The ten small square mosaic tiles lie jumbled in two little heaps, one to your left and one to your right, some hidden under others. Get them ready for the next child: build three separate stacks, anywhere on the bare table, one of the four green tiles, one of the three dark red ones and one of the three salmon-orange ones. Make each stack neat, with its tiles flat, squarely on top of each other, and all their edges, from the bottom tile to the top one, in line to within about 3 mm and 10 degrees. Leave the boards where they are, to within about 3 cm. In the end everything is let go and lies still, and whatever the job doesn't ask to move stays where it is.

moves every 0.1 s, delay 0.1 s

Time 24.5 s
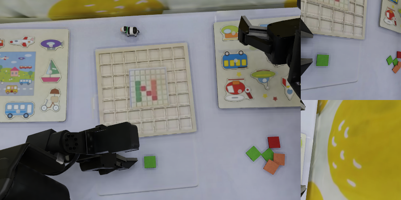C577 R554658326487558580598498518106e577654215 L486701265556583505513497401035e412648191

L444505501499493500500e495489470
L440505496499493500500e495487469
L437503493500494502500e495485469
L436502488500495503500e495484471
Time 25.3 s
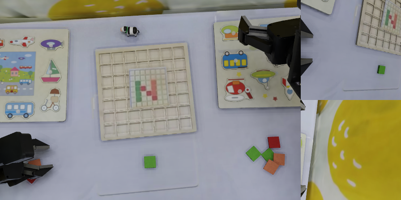C577 R554658326487558580598498518106e577654215 L442702261552585512525499403035e408638170

L469497488500498503500e498490487
L482498492e499494492
L494499496e500497496
L499500498
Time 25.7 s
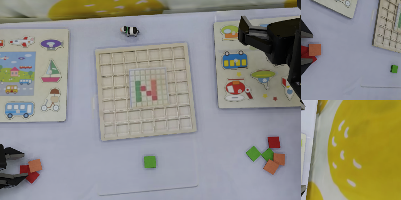C577 R554658326487558580598498518106e577654215 L429700256548587514527500404035e407634165

hold
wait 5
L507502502498499505500
L513504504496498511500
L523505507495499513500
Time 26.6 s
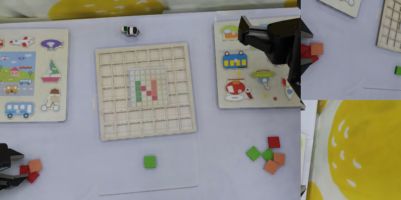C577 R554658326487558580598498518106e577654215 L429701255545589513529499404035e407634165

L526507507494499514500
L522509506496500509500
L516511505499501504500
L505512502
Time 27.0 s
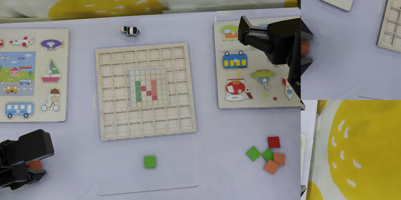C577 R554658326487558580598498518106e577654215 L437705258527596507531498405035e408640172

L503510501
L500506501
L501503501
L500501501500500500482
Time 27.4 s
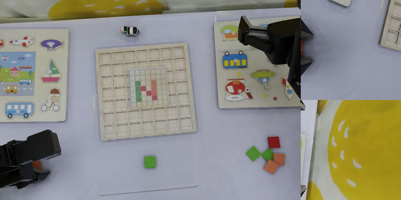C577 R554658326487558580598498518106e577654215 L438709258525597506531498405035e409641173

L501501501500500500482
L501500501500500500488
L501500500500500500494
L500501500500500500494
